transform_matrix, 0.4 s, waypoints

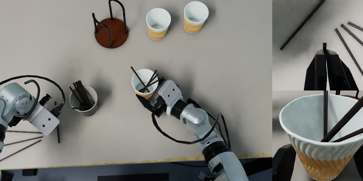R 379 -44 39, 60 76 -26, 79 -62 0, 62. L 285 248 45, -6 -4 -100, -80 60 2, 3. Camera 65 -18 939, 32 0 -95, 1 -100 0
right matrix: 0.159 0.785 0.598 0.379 0.201 -0.619 0.759 -0.044 0.967 -0.001 -0.256 0.039; gripper: 0.062
left matrix: -0.592 -0.803 -0.063 0.285 -0.802 0.595 -0.043 0.248 0.072 0.025 -0.997 0.045; gripper: 0.003

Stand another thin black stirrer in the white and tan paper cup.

right matrix: 0.160 0.785 0.599 0.379 0.199 -0.620 0.759 -0.044 0.967 -0.002 -0.256 0.039; gripper: 0.059
left matrix: -0.482 -0.869 0.113 0.319 -0.864 0.450 -0.224 0.221 0.144 -0.206 -0.968 0.111; gripper: 0.000
